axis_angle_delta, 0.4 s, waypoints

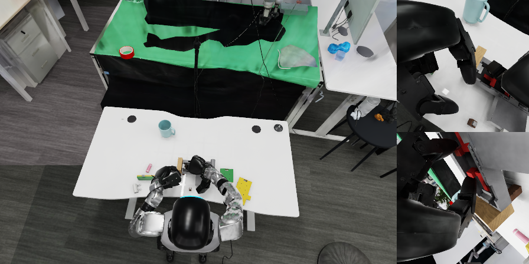R 363 2 49, 55 -4 -84, 6 100 0, 41, tips -11 59 132, -10 111 130, -48 45 63. L 257 89 107, -6 -62 -78, -100 7 3, 35, tips 5 -67 132, 5 -107 131, -40 -46 63. Camera -133 -16 1255, 51 1 -86, 5 -100 2

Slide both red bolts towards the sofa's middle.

right position: -0.4 0.1 1.1; rotation: -0.27 0.69 0.67 0.7; gripper: 5.4; thumb: 0.0 -0.2 0.0; index: 0.0 0.1 0.0
left position: 0.0 0.0 0.0; rotation: -0.25 0.93 0.27 0.1; gripper: 4.0; thumb: 0.0 0.0 0.0; index: 0.0 0.1 0.0
